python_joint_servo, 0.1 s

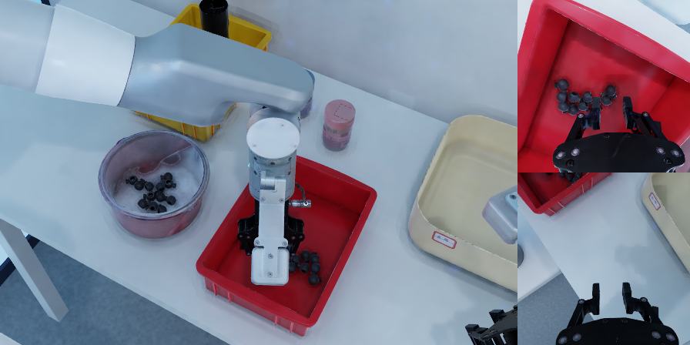R joints 109 87 -105 -102 37 40 67, 393 -347 194, 24 40 -89, 86 -51 0, 27. L joints -102 -5 123 -63 -33 -7 -66, 410 -63 61, -15 -9 -98, -49 87 0, 26. Camera 33 -265 853, 50 30 -81, 51 -86 0
right.servo_j([1.896, 1.519, -1.826, -1.779, 0.641, 0.695, 1.167])
right.gripper.move(0.027)
left.servo_j([-1.776, -0.094, 2.142, -1.098, -0.578, -0.122, -1.149])
left.gripper.move(0.026)

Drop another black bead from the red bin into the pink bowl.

left.servo_j([-1.759, -0.096, 2.148, -1.092, -0.556, -0.154, -1.134])
left.gripper.move(0.027)
